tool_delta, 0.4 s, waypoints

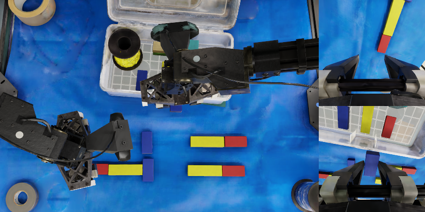R 36 667 160, -1 100 0, 99 1 11, 27. L -167 695 42, 2 100 -1, 22 -2 -97, 51. Camera 787, 0 98 21, 100 0 0

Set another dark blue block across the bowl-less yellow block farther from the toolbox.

R404509521500499499487 L552395475502498461501
